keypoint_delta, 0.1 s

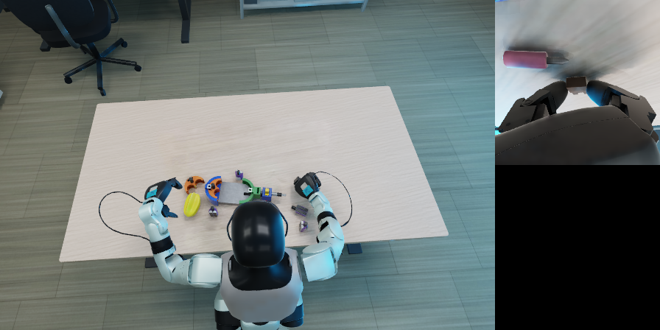R 234 1092 491, 36 77 52, -81 -1 58, 21, tips -11 68 125, -10 96 123, -47 42 56. L -261 931 361, 49 87 -1, 3 0 100, 90, tips 18 27 125, 20 132 131, 46 40 54. Camera 1105, -2 88 47, 100 2 0

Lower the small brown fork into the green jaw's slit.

R500500500482500512517500487i500500500m500500500 L500500500500500505500500496t500501500i500499500
